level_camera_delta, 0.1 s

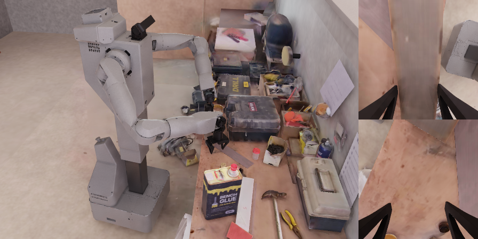R 219 1215 1464, 1 100 0, 89 -1 45, 76. L 188 1243 1731, -2 98 -17, -100 -1 3, 56. Base. Head 0 52. Camera 1298, 0 56 83, 100 0 0

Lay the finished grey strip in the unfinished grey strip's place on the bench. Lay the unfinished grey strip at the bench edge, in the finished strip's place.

R475502482501506501501 L499496468499501499459 B500500500 E500500
